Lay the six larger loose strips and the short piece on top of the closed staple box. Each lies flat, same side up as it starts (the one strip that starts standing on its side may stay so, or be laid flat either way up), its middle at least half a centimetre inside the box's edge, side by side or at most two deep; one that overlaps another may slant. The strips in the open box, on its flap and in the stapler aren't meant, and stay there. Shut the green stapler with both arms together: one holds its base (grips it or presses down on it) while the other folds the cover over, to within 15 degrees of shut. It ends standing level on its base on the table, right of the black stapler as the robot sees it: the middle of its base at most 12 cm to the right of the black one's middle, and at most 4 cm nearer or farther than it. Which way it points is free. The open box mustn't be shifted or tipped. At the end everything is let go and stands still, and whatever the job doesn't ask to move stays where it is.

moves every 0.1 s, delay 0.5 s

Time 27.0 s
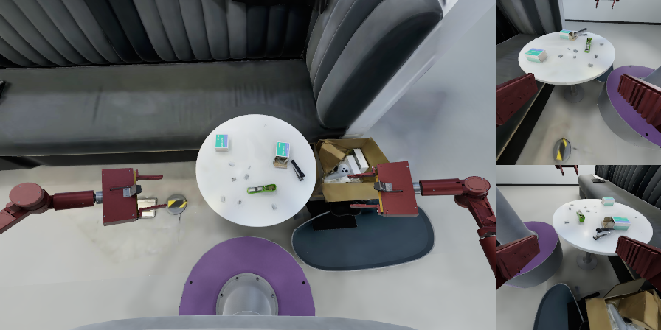C568 R587675297412547508509499600093e651624202 L431674297584549523526501403092e331603203 E500569

B520499496
B520499496
B520499496
B520499497
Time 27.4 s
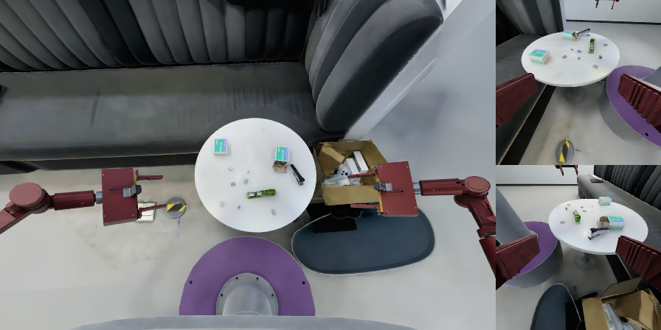C568 R586676297412547508509499600093e651625202 L431675297584549523526501403092e331605204 E500569

B520500497
B520500496
B520500496
B520499496
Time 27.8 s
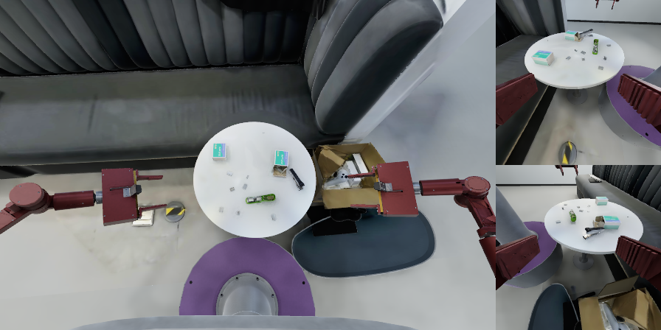C569 R587678299412547508508499600093e652627205 L432677299584549523526501403092e332607205 E500569

B520499496
B520499496
B515499497
B510499499
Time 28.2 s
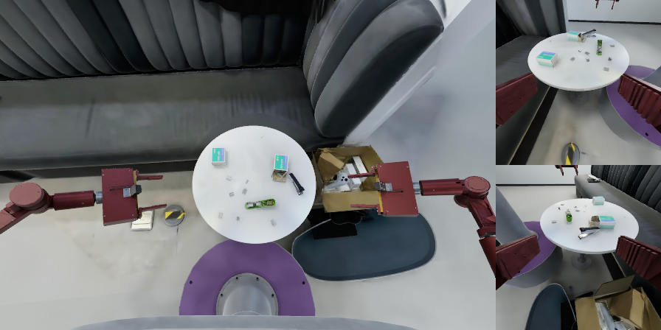C569 R586676297412547508508499600093e651624202 L431675297584549523526501403092e331604203 E500569

B506499499
hold
hold
hold
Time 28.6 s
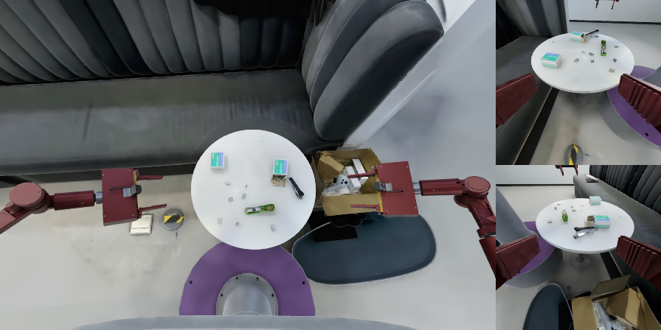C568 R586676299412547508508499600093e651625203 L431675299584549523526501403092e331604204 E500569

hold
hold
L506501501500502503500
L513503502500504506500
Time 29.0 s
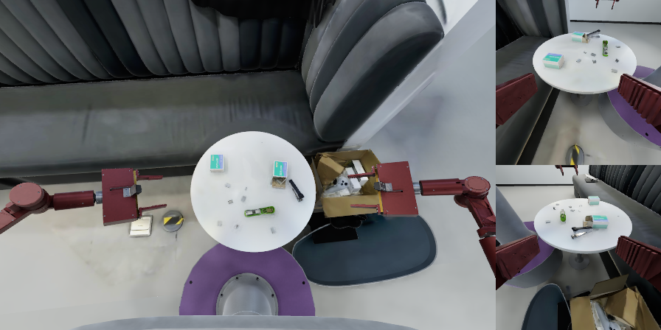C568 R586676298412547507508499600093e651625203 L431676297584550522526500403092e331604206 E500569

L526504505501507512486
L536506507502509517486
L544506510503512521482
L551506510502514523486
L553506513504515524482
L554506512503514524485
L555507510503515524481
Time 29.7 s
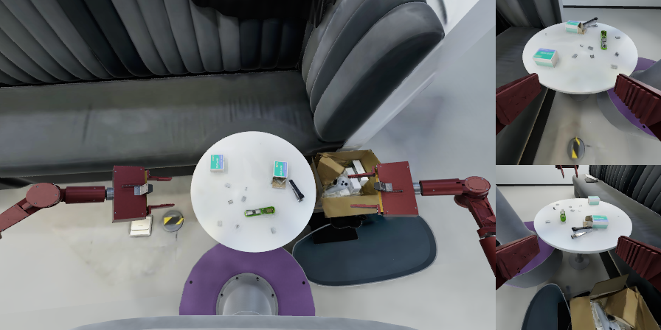C568 R586676297412547508508499600093e651625203 L441678298576563515518503402080e334607217 E500569

L556505512503515524485
L556506511502514524481
L555507511502514524484
L551517508502512519492
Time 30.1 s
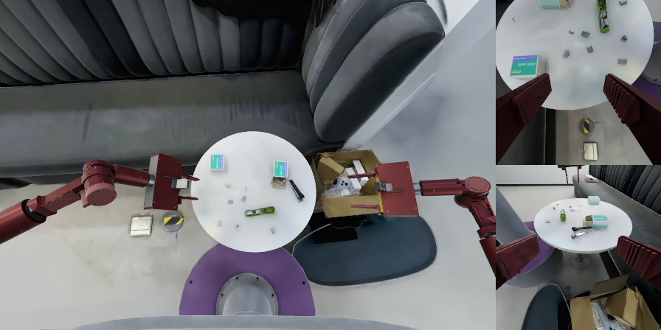C568 R586676297412547508508499600093e651625203 L465683301547588503491507401051e356617248 E500569

L547524508501509514500
L532525505500505509500
L521522502501503505500
L510517500
